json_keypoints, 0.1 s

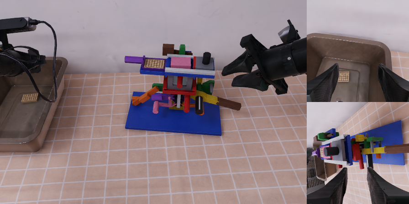R 414 -141 191, 40 64 -66, -16 -66 -74, 28. L 530 349 146, 76 4 -65, 9 -99 4, 61. Camera 14 18 543, 68 2 -73, -1 -100 -3
{"right": {"points": [366.4, -217.9, 269.7, 418.1, -125.3, 208.7, 410.4, -156.9, 173.2]}, "left": {"points": [438.3, 343.5, 223.6, 533.6, 308.6, 147.8, 526.1, 389.1, 144.5]}}

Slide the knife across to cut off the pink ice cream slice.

{"right": {"points": [367.2, -199.9, 299.9, 417.8, -115.1, 227.6, 425.6, -155.1, 202.2]}, "left": {"points": [436.8, 375.0, 183.2, 521.0, 344.8, 93.8, 511.5, 424.2, 93.8]}}
